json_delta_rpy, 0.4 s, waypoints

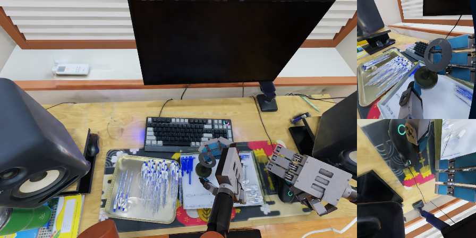R 422 -169 85, 41 -22 -88, -83 -50 -26, 42, tips -99 -61 139, -103 -117 138, -77 -133 135, -50 -149 131. L 442 121 93, 23 74 -63, 97 -24 8, 37, tips -100 59 139, -107 128 140, -66 120 127, -38 131 119. Camera 303 252 722, 49 -6 -87, -4 -100 5

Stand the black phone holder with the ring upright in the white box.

{"right": {"position": {"x": -0.4, "y": 0.5, "z": -1.0}, "rotation": {"roll": 0.0, "pitch": 0.0, "yaw": 0.1}, "grip": 0.30, "thumb": {"thumb_x": 0.4, "thumb_y": -1.2, "thumb_z": -0.7}, "index": {"index_x": 1.0, "index_y": 1.4, "index_z": -0.6}, "middle": {"middle_x": 0.2, "middle_y": 0.3, "middle_z": -0.1}, "ring": {"ring_x": 0.1, "ring_y": 0.2, "ring_z": -0.1}}, "left": {"position": {"x": -17.2, "y": -29.3, "z": -42.0}, "rotation": {"roll": -0.5, "pitch": 0.5, "yaw": -3.0}, "grip": 0.24, "thumb": {"thumb_x": 0.3, "thumb_y": -0.1, "thumb_z": 0.0}, "index": {"index_x": 0.2, "index_y": -0.3, "index_z": -0.1}, "middle": {"middle_x": -0.4, "middle_y": 0.7, "middle_z": 0.5}, "ring": {"ring_x": -0.1, "ring_y": 0.2, "ring_z": 0.2}}}
